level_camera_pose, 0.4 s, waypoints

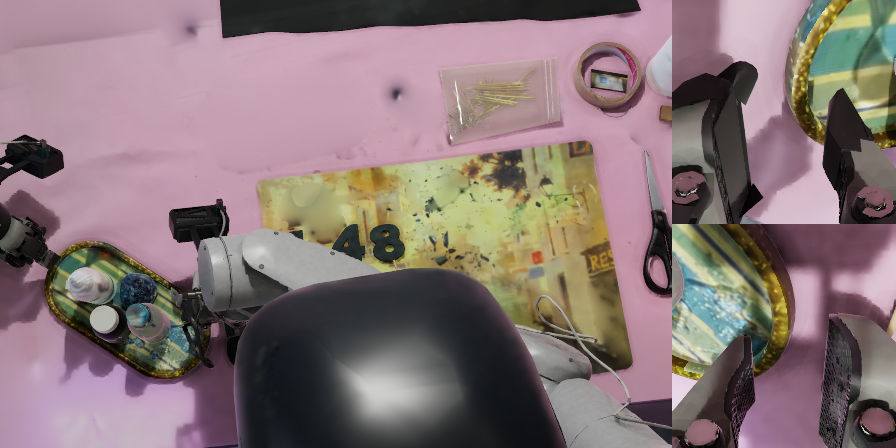R -157 1267 172, -29 96 -7, 94 29 20, 25. L -379 1268 253, 27 95 -13, 85 -30 -44, 24. Camera 1303, 0 97 23, 100 0 0
R461817293471596493594529520025 L405817313527595487585470456024

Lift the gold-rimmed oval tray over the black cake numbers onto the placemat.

R459818292472596493594529520024 L407817312526596487585471457024
